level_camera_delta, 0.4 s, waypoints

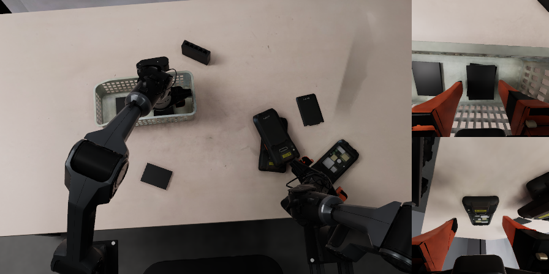R 296 1051 179, 43 81 40, -69 1 73, 89. L -120 1079 389, -3 99 13, 98 0 18, 69. Camera 1105, 0 96 26, 100 0 0

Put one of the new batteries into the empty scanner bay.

R500501501500500500501 L500504500501500500499
